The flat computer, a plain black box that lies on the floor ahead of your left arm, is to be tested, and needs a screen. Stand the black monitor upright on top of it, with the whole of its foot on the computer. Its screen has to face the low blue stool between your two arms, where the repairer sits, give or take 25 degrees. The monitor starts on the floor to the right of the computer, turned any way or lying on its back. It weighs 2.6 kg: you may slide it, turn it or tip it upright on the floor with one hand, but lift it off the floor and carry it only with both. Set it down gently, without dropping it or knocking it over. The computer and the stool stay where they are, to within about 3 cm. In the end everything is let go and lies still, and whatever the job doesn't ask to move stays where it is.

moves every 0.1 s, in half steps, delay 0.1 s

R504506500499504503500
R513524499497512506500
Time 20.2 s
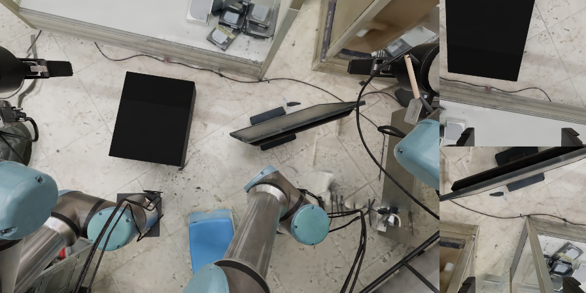C582 R585611307498589546400498499087 L413613306498589545400499498088

R527550499494526515500
R545584498490542524500
R560616492485560531500
R570644486481574540500
R576666476478586544500
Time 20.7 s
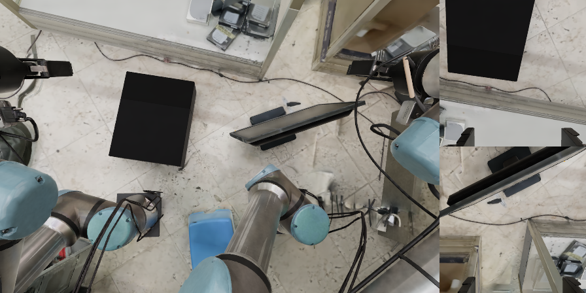C582 R590619307498590543402490515087 L413613306498589545400499498088

R576682467476596548500
R571690459475602550500
R562692450474602548500
R552686446474600548500
R540672444476594543500
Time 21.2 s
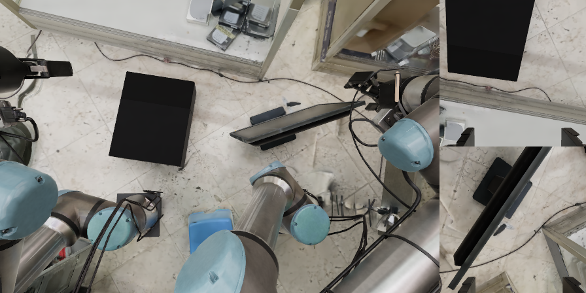C582 R600646302494594534425473561087 L413613306498589545400499498088

R529652445477584538500
R520624453481570531500
R512592464486552524500
R507560476490534515500
R503534485493520508500
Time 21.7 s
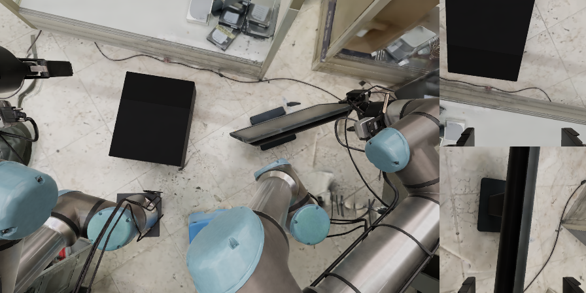C582 R605667295488596527462470588087 L413613306498589545400499498088

R502518492497510504500
R500510496
R501504497
hold
hold
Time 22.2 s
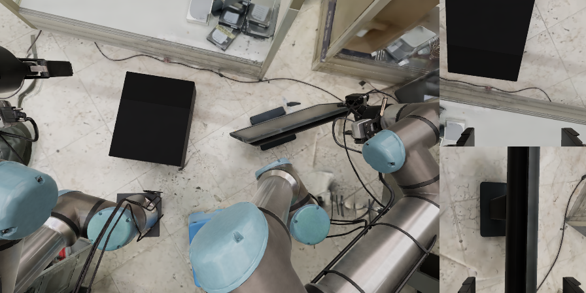C582 R605670293487596526468471590087 L413613306498589545400499498088

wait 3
R498512505
R496522509
R493534513
R490542515498502501500
R490546515
R490546515
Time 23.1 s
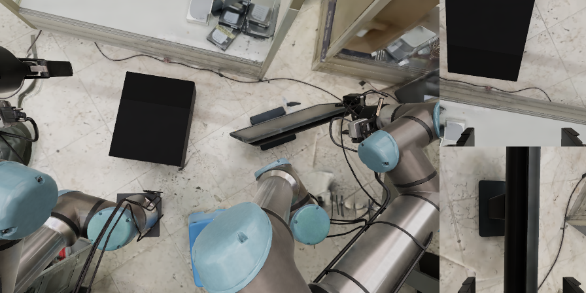C582 R605674295488596527469471590087 L413613306498589545400499498088

R490546515
R490546515
R490548515
R490548515
R489546513
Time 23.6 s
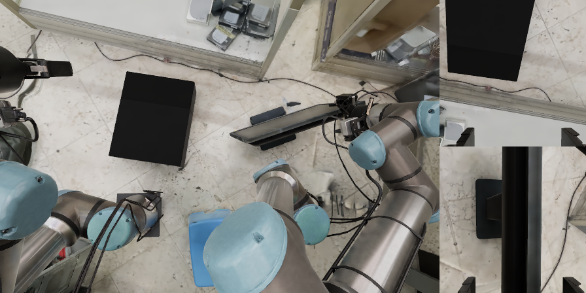C582 R603680297488596526469471591087 L413613306498589545400499498088

R489544513500502500500
R491542512
R491538512
R492534511
R493530508
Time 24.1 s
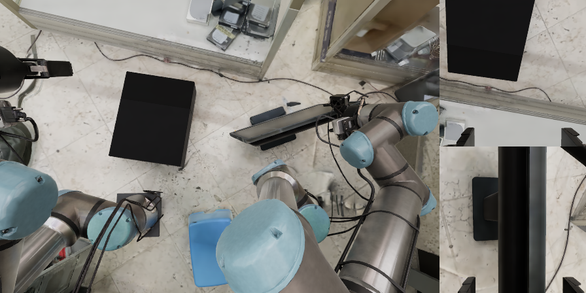C582 R602687299488596527470471591087 L413613306498589545400499498088

R494522506500500500460
R496514505500500500460
R496508502500500500460
R498506501
R498504501498500501460
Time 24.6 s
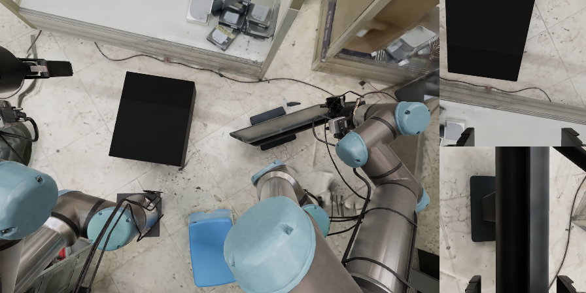C582 R601689300488596527470471591071 L413613306498589545400499498088

R498502501498500501460
R500502500498500501460
R500500500500500500460
R501498502501500502460
R501498502501500502460
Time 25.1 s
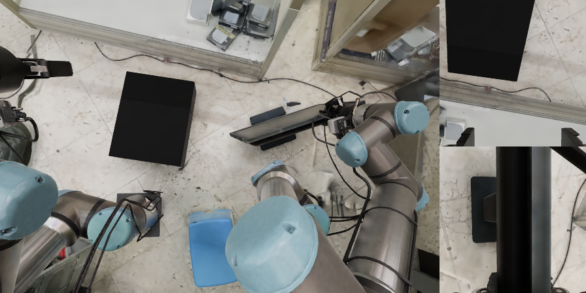C582 R601690300488596526470472591045 L413613306498589545400499498088

R501498502501500502460
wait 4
R496496500501500497490
R490492499
R487490498502500495490
R485490497503500494490
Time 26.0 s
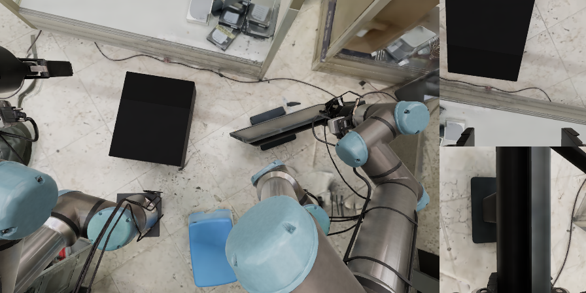C582 R601690300488596526470472591045 L413613306498589545400499498088

R486490496503500494490
R486490496504500495490
R486490496
R486490496503500496490
R489492497
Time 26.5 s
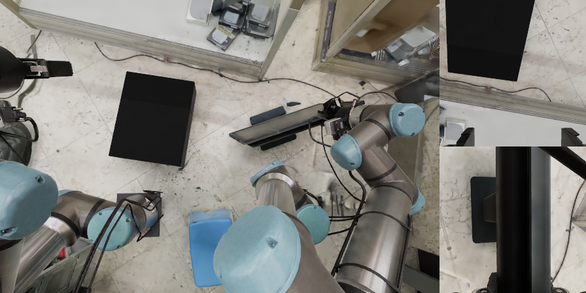C582 R599689299491596527469471591045 L413613306498589545400499498088

R489492497
R490494499503500496490
R492494498
R492494498
R492494498
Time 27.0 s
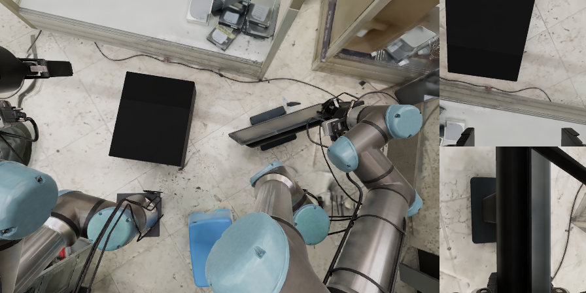C582 R598688298492596528469471591045 L413613306498589545400499498088

R492494498501500497490
R493494499
R493494499501500497490
R493494499
R492494498503500496490
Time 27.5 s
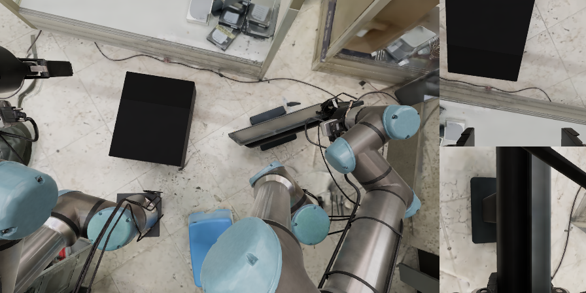C582 R597687298493596528469471591045 L413613306498589545400499498088

R492494498
R495494498
R496496500
R498496501
hold
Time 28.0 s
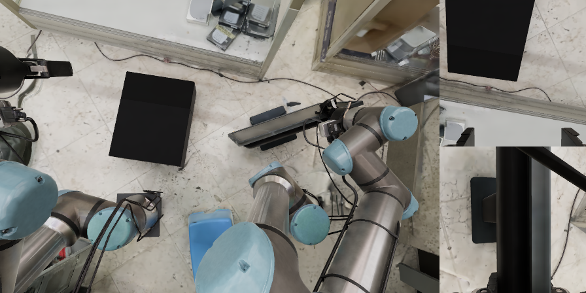C582 R596687298495596529468471590045 L413613306498589545400499498088

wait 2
R501498506500496500490
R504498511500494500490
R506498519500490500490
R509498525500486500490
R510498531502484499490
R510498535502480499490
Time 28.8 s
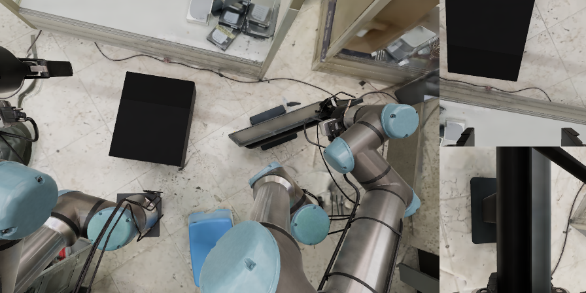C582 R596686299494596528465471589045 L413613306498589545400499498088

R512498539502480499490
R512498542502478499490
R512498543500478500490
R511498544500478500490
R511498544499476498490
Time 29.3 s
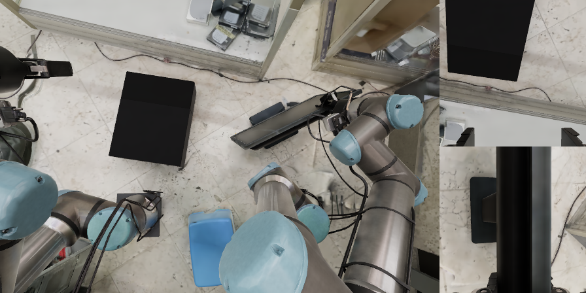C582 R597686305491596528456471585045 L413613306498589545400499498088

R509498545501476497490
R509498545501476497490
R509498545502476499490
R506498545502478499490
R506498545500478500490
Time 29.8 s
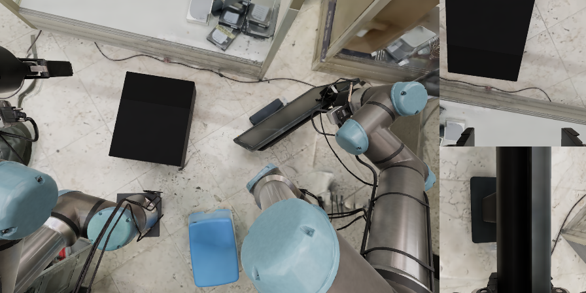C582 R598686311488596527446471579045 L413613306498589545400499498088

R505498545500478500490
R505498545500476500490
R502498545500476500490
R500498546502476499490
R500498546502476499490
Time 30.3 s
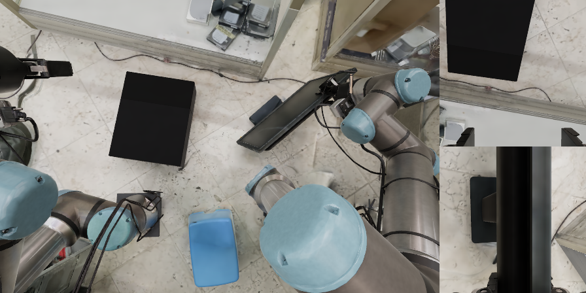C582 R598686317484596525437471572045 L413613306498589545400499498088

R499498544502478499490
R497498545500478500490
R497498545500478500490
R505504543496482502490
R513510541495488503490
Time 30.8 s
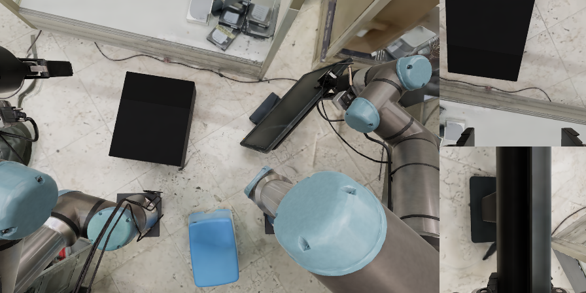C582 R598686324481595523429471564045 L413613306498589545400499498088

R518514536492492507490
R517512527493496504540
R514508517495498503540
R510506510496500502540
R507502505498500501540
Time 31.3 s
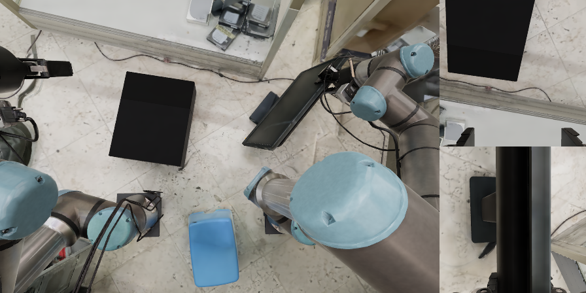C582 R599688328478596520427471562045 L413613306498589545400499498088

R505502504500500500540
R502504499498500501527
R502504499498500501513
hold
hold
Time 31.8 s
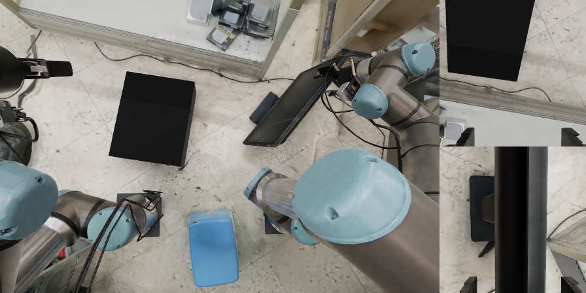C582 R600688329478596519427471562085 L413613306498589545400499498088

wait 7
R502488499
R504476495
R508464493
R510456492
R511454491
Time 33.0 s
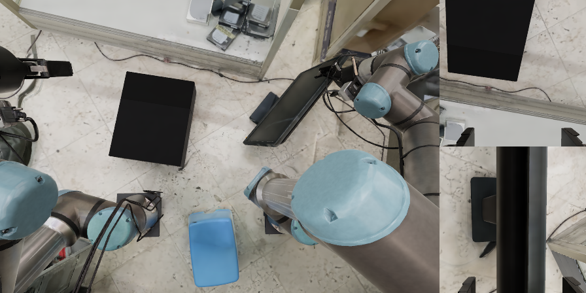C582 R600686328478596519427471562087 L413613306498589545400499498088

R511452491
R510456492
R509454491
R510454490
R510452490
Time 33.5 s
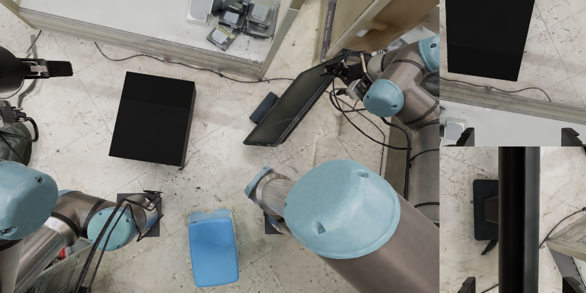C582 R602679327478596519427471562087 L413613306498589545400499498088

R511452491
R511452491
R511452491
R511454491
R508466493
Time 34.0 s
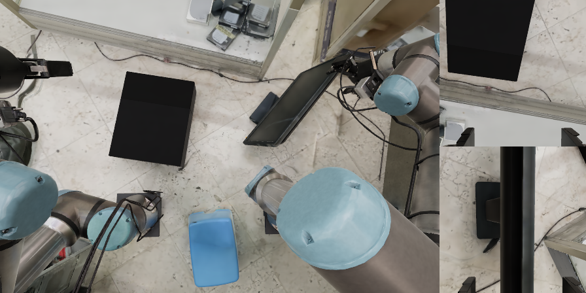C582 R603672326478596519427471562087 L413613306498589545400499498088

R504478495
R503486496
R502492499
R500496500
hold
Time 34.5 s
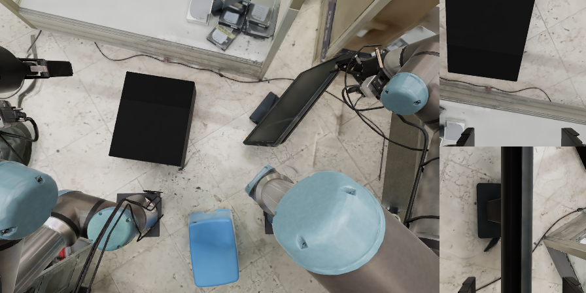C582 R604669325478596519427471562087 L413613306498589545400499498088

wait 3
R492496490
R470486462
R438476420
R401470374498500501500
R369472337496498502500
R347486313
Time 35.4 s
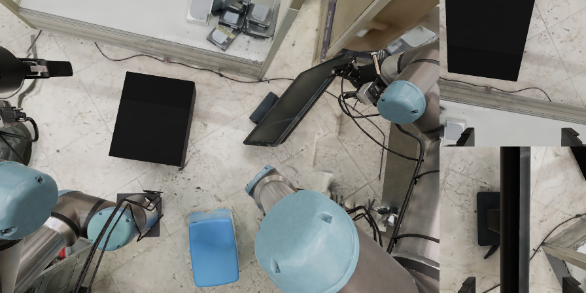C582 R598666317478596519427471562087 L413613306498589545400499498088

R335504305495498503500
R341524316495498503500
R359536340
R392538379
R429532421
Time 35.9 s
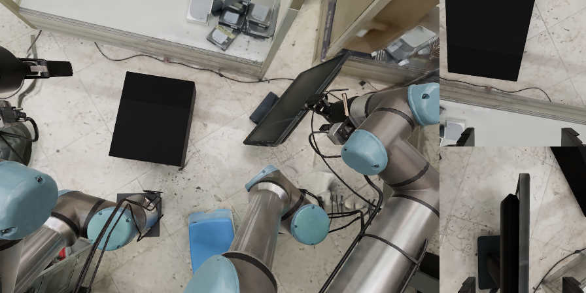C582 R575665290477596517427471562087 L413613306498589545400499498088

R459522454
R479514475
R491508487
R494506494
R498504496
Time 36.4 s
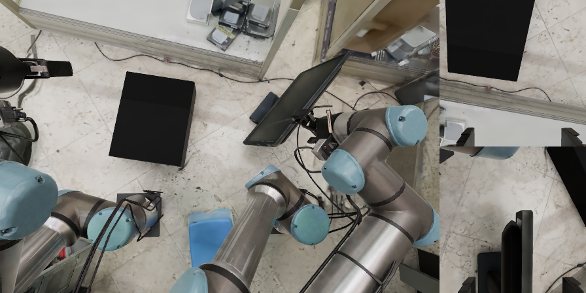C582 R568668283476596516427471562087 L413613306498589545400499498088

hold
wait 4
R497510504
R494522506
R492534507499502503500
R489542509
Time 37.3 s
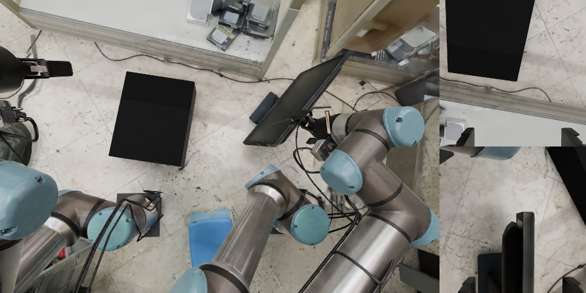C582 R568670282476596516427471562087 L413613306498589545400499498088

R489544509
R487546509
R489542509
R488544507
R488544507
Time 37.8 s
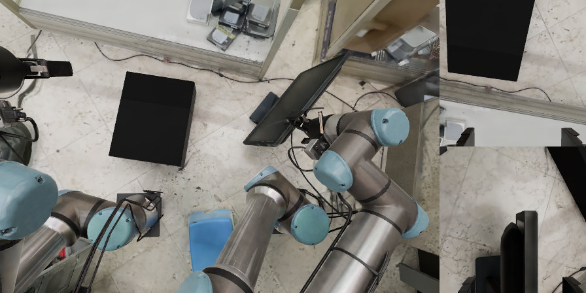C582 R566676284475596516428471563087 L413613306498589545400499498088

R486546508
R487544509
R489542509
R489540509
R490536508
